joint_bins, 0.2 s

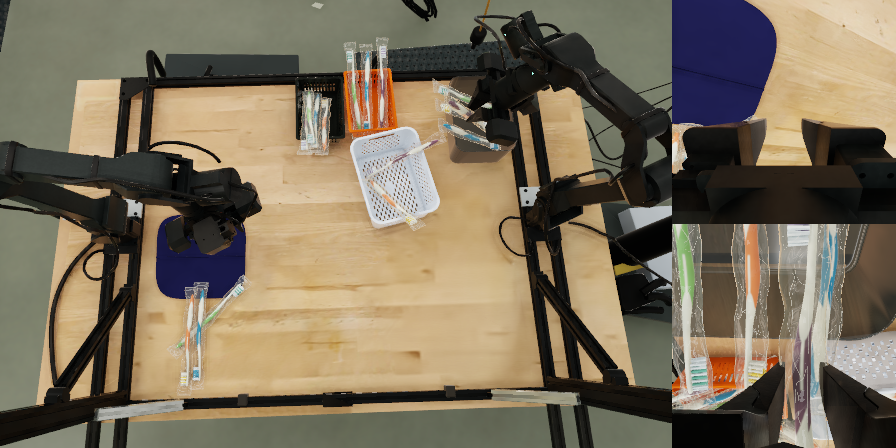R joints -67 77 56 -58 -26 115, 202 -291 133, 1 46 -89, -100 0 -1, 17. L joints -1 71 49 -50 10 67, -32 204 117, -17 -31 -93, 37 -90 23, 32. Camera -270 3 1027, 26 -1 -96, -3 -100 0

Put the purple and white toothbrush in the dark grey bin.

121 130 112 142 127 121 0 122 132 110 120 159 161 101
